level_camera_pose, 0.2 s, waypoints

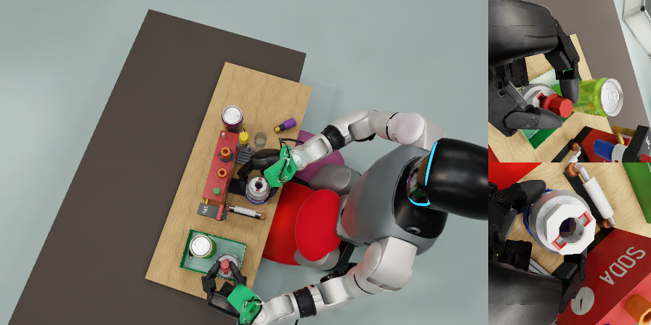R 33 1037 194, -17 70 -70, -97 0 24, 63, tips -1 47 136, -4 122 128, -42 41 60. L -50 975 -4, 0 34 94, 100 -1 1, 19, tips 5 -72 128, 1 -101 124, -42 -41 59. Camera 1110, 0 97 26, 100 0 0
R508759298483570430403500524063t500500500i500500500m500500500 L488744249500534594600499501019t500500500i500500500m500500500

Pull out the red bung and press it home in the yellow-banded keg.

R508759298483570430403500524019 L488747249500534594600497501000
